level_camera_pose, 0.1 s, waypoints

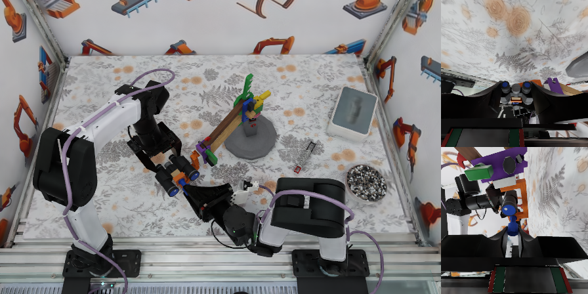R -77 843 350, -60 11 79, -6 98 -18, 23. L -149 857 438, 12 99 -8, 77 -4 63, 65. Camera 948, 1 87 50, 100 -1 0
R481711337440511579494598482023 L463714360512599492577496563065

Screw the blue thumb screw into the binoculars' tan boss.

R482711338440511580492598481000 L463714360512599492577496564025
